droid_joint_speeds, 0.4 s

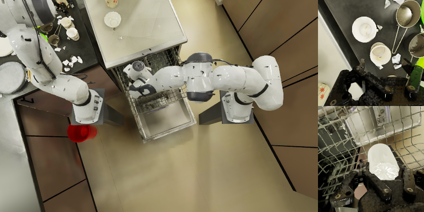R joints 92 67 -14 -86 46 159 -49, 147 209 -160, -3 21 -98, -100 -4 2, 64. L joints -20 15 38 -128 -15 139 27, 515 636 118, 0 -1 -100, 3 100 -1, 88. Camera -254 28 1129, 18 -1 -98, -1 -100 0

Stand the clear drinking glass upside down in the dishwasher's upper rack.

[0.00, 0.11, 0.01, 0.09, -0.02, 0.04, 0.03, 0.72, 0.04, 0.08, -0.05, 0.00, -0.07, 0.07, 0.05, 0.00]
